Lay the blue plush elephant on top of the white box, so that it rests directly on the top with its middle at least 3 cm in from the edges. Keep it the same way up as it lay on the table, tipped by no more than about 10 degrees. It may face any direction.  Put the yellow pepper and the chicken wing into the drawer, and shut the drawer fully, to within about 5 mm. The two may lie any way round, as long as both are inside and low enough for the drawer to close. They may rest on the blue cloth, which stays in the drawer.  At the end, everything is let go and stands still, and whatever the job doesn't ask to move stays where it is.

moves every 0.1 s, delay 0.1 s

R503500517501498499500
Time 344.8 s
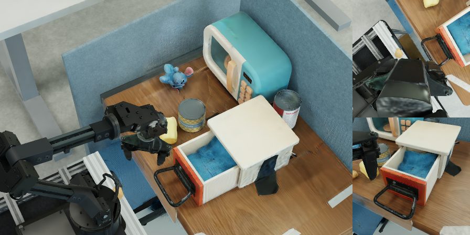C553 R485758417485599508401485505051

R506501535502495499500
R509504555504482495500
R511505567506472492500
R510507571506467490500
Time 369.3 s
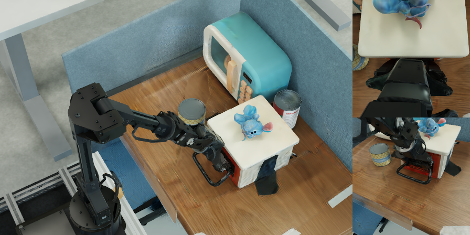C553 R523781434538588530448494585050

R503497503
R502497501
R501498501
R501499501
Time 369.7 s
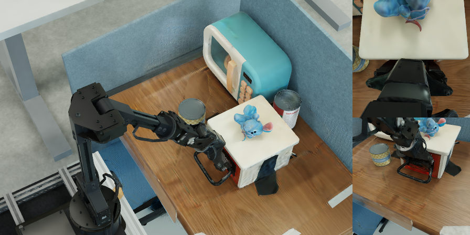C553 R524781434539587530448494585050

hold
R490495494499500501500
R479491488
R474478484496499507500
R472470484492499513500
R479468487493500511500
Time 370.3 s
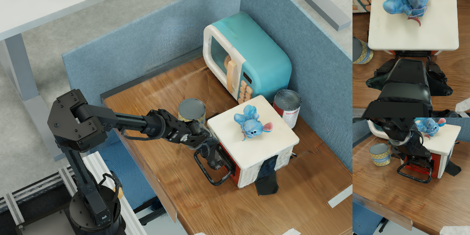C553 R518774430534590527447494585050

R484469490495499508500
R490484493496500505500
R496495497
R496502497
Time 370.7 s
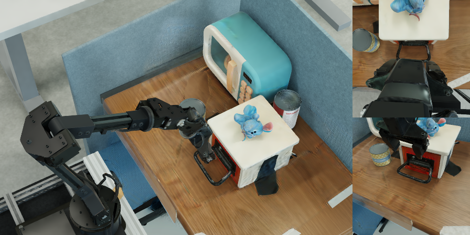C553 R514764428527594523448494585050

R496503497
R496503497
R496503497
R497502498
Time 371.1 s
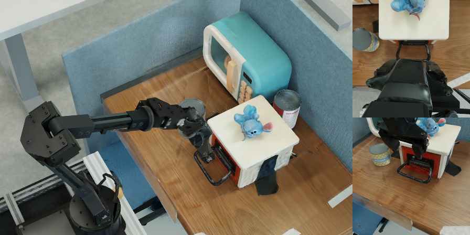C553 R514764428526594522447495585050

R498502498
R499501499
hold
hold
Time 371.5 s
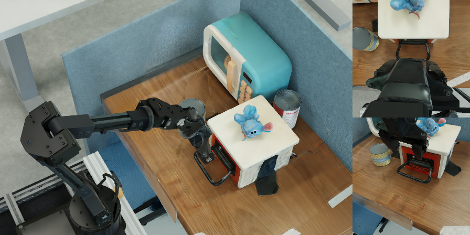C553 R513765427526594522448495585050

hold
hold
hold
hold
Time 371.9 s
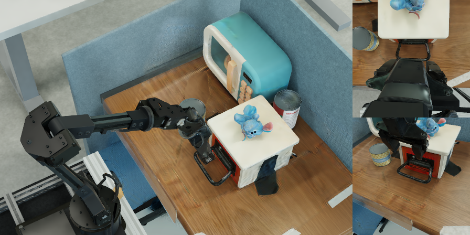C553 R513765427526594522448495585050

hold
hold
hold
hold
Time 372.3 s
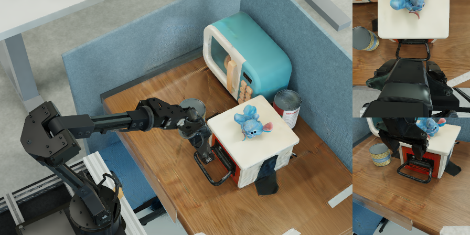C553 R513765427526594522448495585050

hold
hold
hold
hold
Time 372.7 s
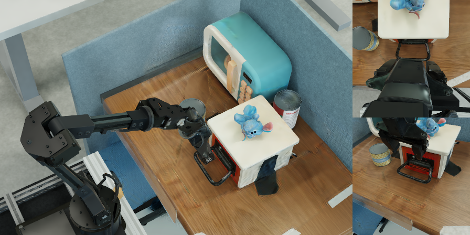C553 R513765427526594522448495585050

done
